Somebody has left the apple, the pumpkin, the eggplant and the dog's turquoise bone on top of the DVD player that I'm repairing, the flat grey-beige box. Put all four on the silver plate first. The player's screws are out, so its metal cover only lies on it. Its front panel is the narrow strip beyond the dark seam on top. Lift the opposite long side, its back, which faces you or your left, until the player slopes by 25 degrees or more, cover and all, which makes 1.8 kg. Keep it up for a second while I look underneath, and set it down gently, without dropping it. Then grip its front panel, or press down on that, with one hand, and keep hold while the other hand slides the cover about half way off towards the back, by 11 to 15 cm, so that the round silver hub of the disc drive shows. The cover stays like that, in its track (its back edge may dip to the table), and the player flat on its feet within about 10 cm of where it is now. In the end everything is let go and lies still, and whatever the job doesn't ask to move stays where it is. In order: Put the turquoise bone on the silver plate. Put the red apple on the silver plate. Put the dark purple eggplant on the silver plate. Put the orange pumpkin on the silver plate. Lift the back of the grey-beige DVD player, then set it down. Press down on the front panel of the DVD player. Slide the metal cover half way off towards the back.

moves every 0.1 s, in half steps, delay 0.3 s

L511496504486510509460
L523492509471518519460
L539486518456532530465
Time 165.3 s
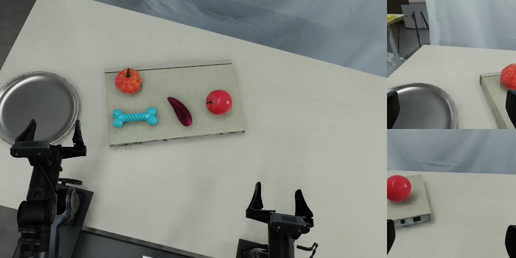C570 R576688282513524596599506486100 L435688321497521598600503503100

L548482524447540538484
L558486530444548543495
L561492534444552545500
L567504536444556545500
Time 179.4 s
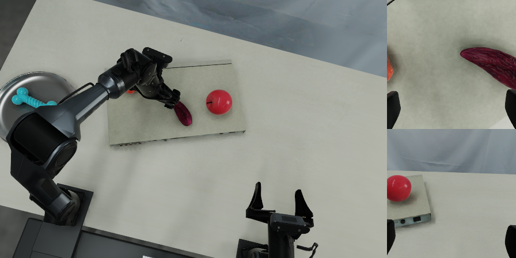C570 R576688282513524596599506486100 L504704349519597515584492447099

L641474491516550498500
L625476491515544501500
L576484493511528502500
L534492495507514503500
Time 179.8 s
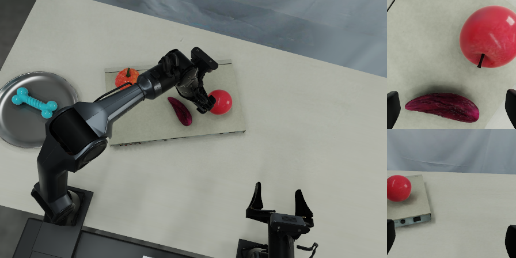C570 R576688282513524596599506486100 L531700349527595518564496423099

L507498496503506503500
hold
hold
L502496500
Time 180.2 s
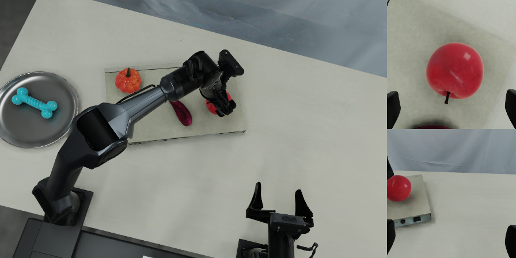C570 R576688282513524596599506486100 L540699349529594518555499417099

L502496498
hold
hold
hold
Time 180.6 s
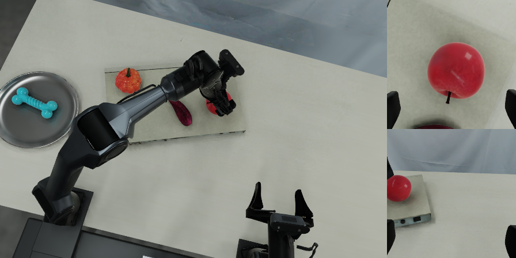C570 R576688282513524596599506486100 L540698349528594518554500416099

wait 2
L507514503
L511530504498500500500
L520554506497500503500
L525570511
L528574514
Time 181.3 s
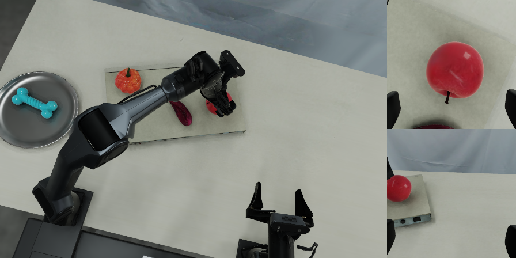C570 R576688282513524596599506486100 L540700348527595518554500416099

L528572514500500500500
L521558512
L516546509
L514522509
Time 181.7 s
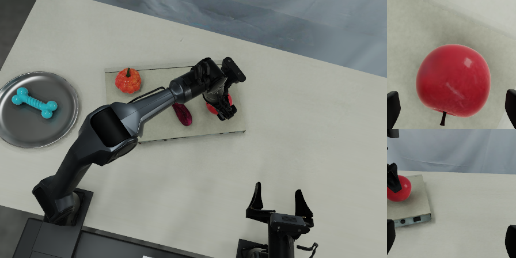C570 R576688282513524596599506486100 L543712350525596516553500415099

L512506508
L510498506
L507496505
L507496505
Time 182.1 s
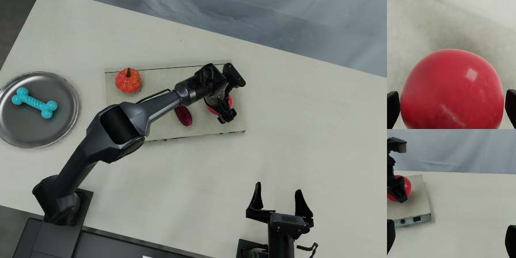C570 R576688282513524596599506486100 L545718350523596515553500415099

L507496505
L505498503
L503498503
hold
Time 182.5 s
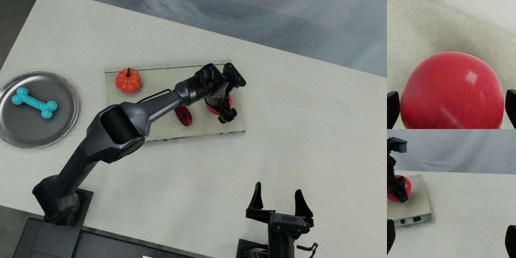C570 R576688282513524596599506486100 L545718351524596515553500415099

hold
hold
L500500500500500500460
L500500500500500500460
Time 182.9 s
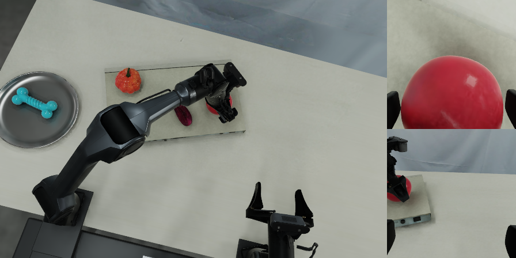C570 R576688282513524596599506486100 L546718351525596516553500415099

L500500500500498500469
L500500500500500500476
L500500500500500500477
L500500500500500500477
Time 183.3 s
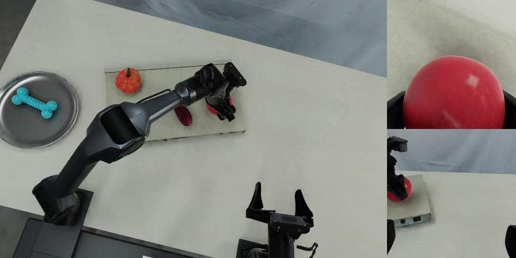C570 R576688282513524596599506486100 L546718351525596516553500415078

L500478500502500498490
L498454500503500495490
L482416502504496491490
L464380502508494488490
L417386506506488490490
L375414509503480495490
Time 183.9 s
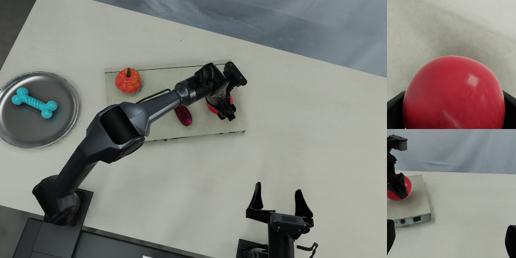C570 R576688282513524596599506486100 L546714351527595517553501415078

L343460514498474500490
L336486518498472502490
L336498518498468502490
L336500518498466502490
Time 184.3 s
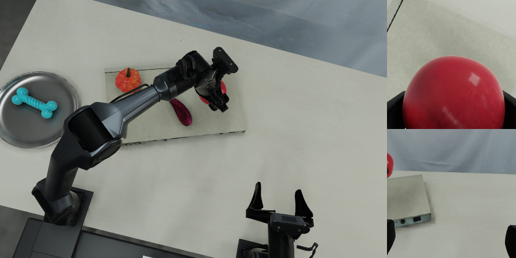C570 R576688282513524596599506486100 L530697352529593523560501420078

L338500518498464500490
L336500516498462500490
L338502516498460500490
L337502514498458500490
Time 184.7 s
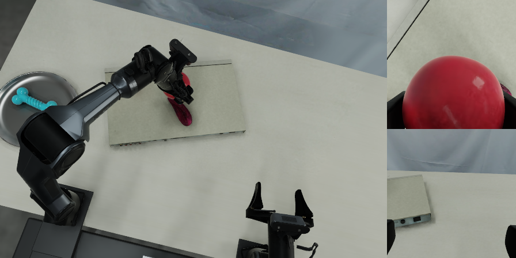C570 R576688282513524596599506486100 L504697355523594526574501432077

L337502512498456500490
L337504512498454502490
L338504509497452503490
L338504509496450501490
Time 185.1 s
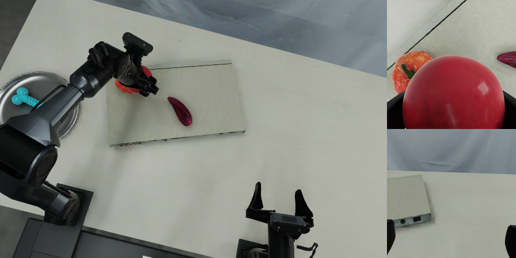C570 R576688282513524596599506486100 L477697358516594530588500452077

L336504508496448501490
L335506506496448501490
L337510503494448501490
L338512501494448499490
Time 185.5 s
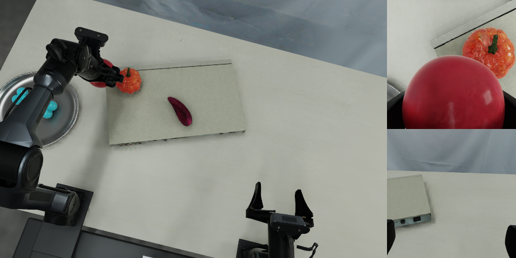C570 R576688282513524596599506486100 L451697361507594532598501478077

L345534504494452499490
L351552504494454499490
L392592503496468499490
L428620506498478498490
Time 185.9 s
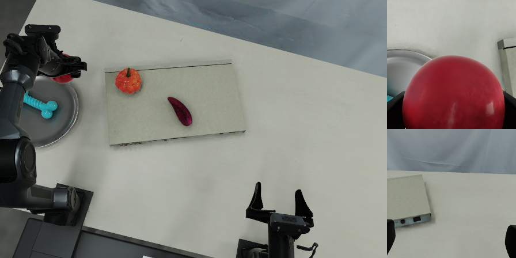C570 R576688282513524596599506486100 L425699363497595532600501507077

L466624502498490498490
L487618497
L494586493
L497564495
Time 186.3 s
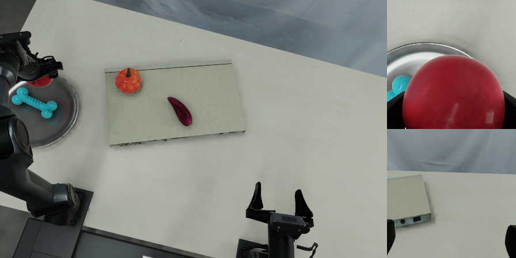C570 R576688282513524596599506486100 L410717364493595529598501522077

L498538492
L498520492
L500512490
L502510489
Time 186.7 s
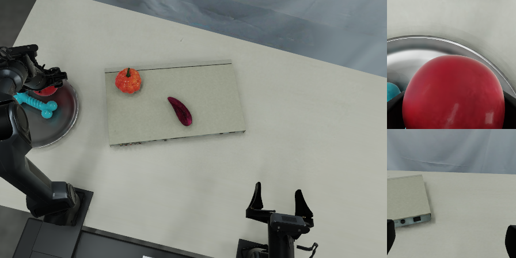C570 R576688282513524596599506486100 L410726365492595529598501522077

L502510489
L502510489
L500508492
L499506494
L499504496
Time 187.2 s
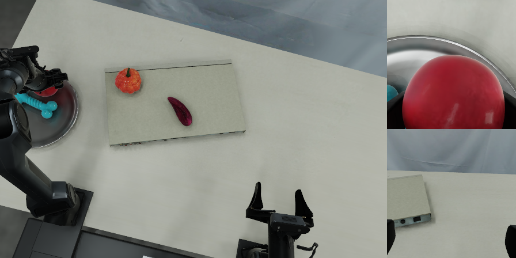C570 R576688282513524596599506486100 L410727364492595529598501522077

hold
hold
hold
hold
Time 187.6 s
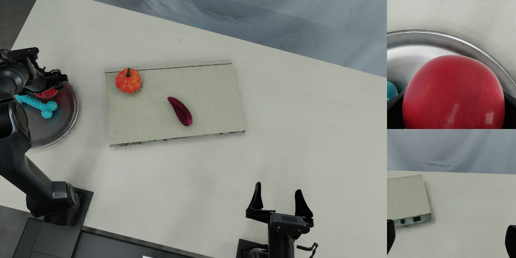C570 R576688282513524596599506486100 L410728363493596528598501522077

L500500500500500500515
L500500500500500500515
L500500500500500500511
hold
hold
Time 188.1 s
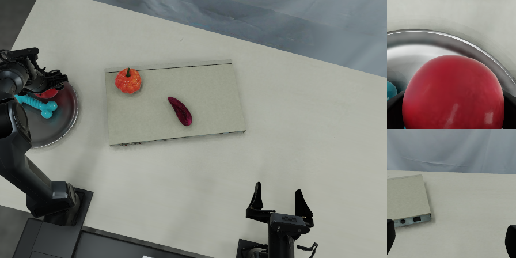C570 R576688282513524596599506486100 L410728363493596528598501522090

hold
L502476498
L503454495
L526416486500498498500
L547386481501496496500
L591398478502492489500
L629426473499492486500
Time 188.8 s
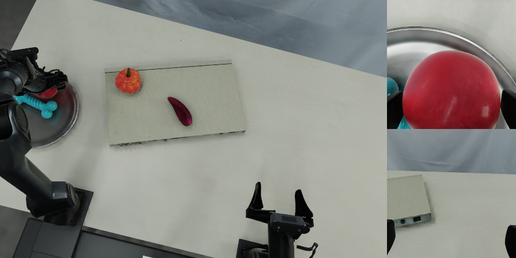C570 R576688282513524596599506486100 L410724362494596527597500522091

L653456470497492484500
L662474466494492483500
L662482462492492483500
L660484463490492484500
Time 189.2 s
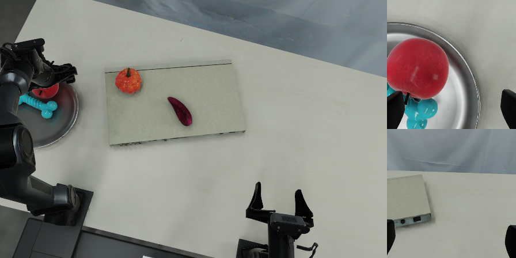C570 R576688282513524596599506486100 L428710360499596529596494526091

L660484463491492486500
L658482465489490486500
L659478471491490488500
L660482473490488490500
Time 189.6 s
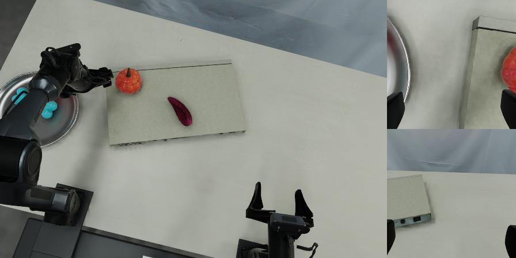C570 R576688282513524596599506486100 L455709354507597524595486529091

L659486471488486490500
L659486469486484493500
L655486468487480495500
L655486468485478495500
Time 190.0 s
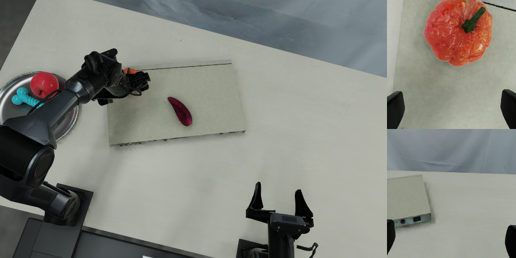C570 R576688282513524596599506486100 L482706350513597520592481535091

L633488471487478497500
L613490475490480500500
L566492481494486501500
L528494488497492503500
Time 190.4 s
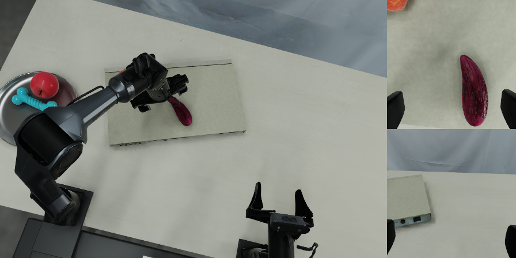C570 R576688282513524596599506486100 L508705346516598515587479545091

L505494495
L498494498
L498494498
L498494498
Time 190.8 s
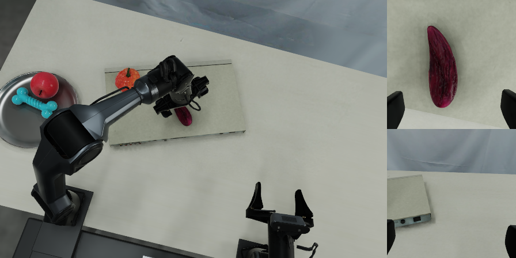C570 R576688282513524596599506486100 L517705344515598512584480551091

L498494498
L500496498
hold
hold
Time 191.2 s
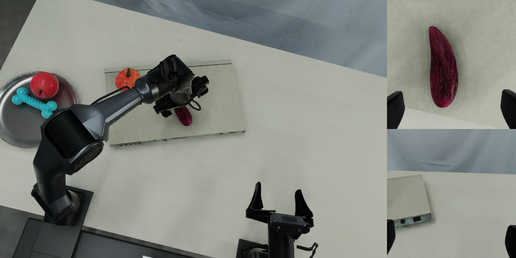C570 R576688282513524596599506486100 L517704344514598513584481551091

hold
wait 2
L505522497497504503469
L511544493495506505469
L510578492485506516482
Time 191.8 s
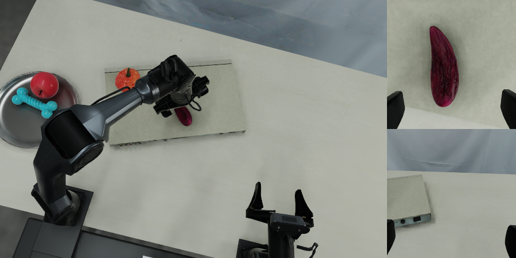C570 R576688282513524596599506486100 L517704344514598513584482551091

L507602492477504526500
L501594496480502523500
L497576495485502516500
L497540497493502506500
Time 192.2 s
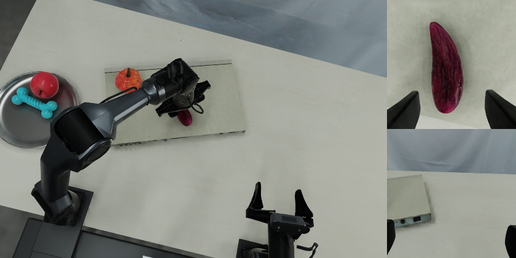C570 R576688282513524596599506486100 L518714344507600506586491551060

L502516498
L502504500
hold
hold
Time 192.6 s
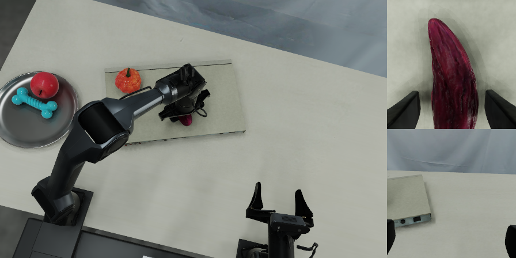C570 R576688282513524596599506486100 L517724343500600500586500551060

hold
L502502500500502500460
L500502500500500500460
L500502500500500500467
L502502500500500500475
L500500500500500500476
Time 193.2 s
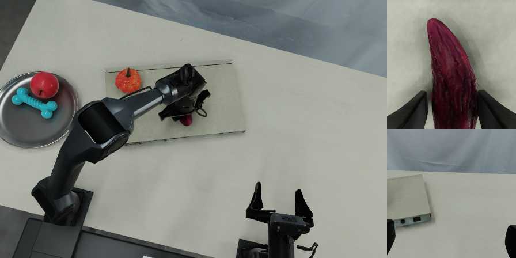C570 R576688282513524596599506486100 L517724343500600500586500550039

L500500500500500500476
L500480500503500495490
L498458500507500492490
L461444498508492490490
L427436496510486490490
L386458493507478492490
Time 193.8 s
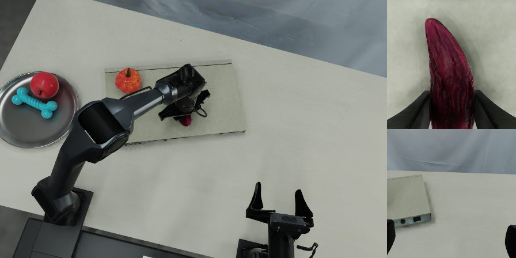C570 R576688282513524596599506486100 L517721342501600501587499550038

L359480494503470497490
L346494491500464500490
L344498490500460500490
L344498490500456500490
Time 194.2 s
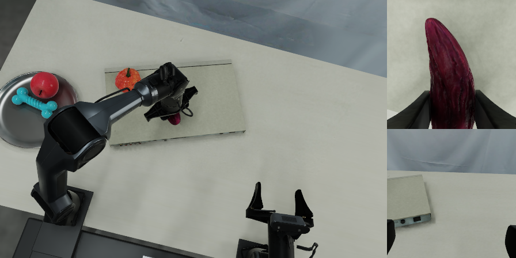C570 R576688282513524596599506486100 L502715340503600504582495557038

L344498490500452500490
L344500490500446500490
L344500488500442500490
L344502488500436500490
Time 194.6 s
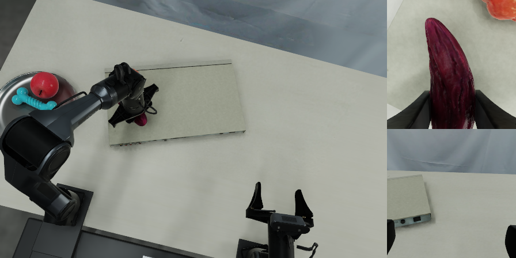C570 R576688282513524596599506486100 L476716337502600503567497574038

L343502486498432502490
L343502486498428502490
L343502484498426502490
L341502484498426500490
